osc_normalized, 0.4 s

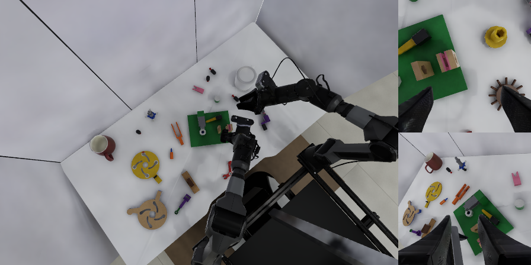R 347 -149 254, 52 64 -57, 41 -77 -49, 32. L 271 -90 93, 21 -21 -95, -77 -64 -3, 84. Camera 240 140 1022, 15 -12 -98, -63 -78 0

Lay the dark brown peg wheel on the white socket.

[-0.002, -0.003, -0.007, -0.008, -0.001, 0.001, 0.35, -0.341, -0.116, -0.143, 0.172, 0.155, -0.255, -0.69]
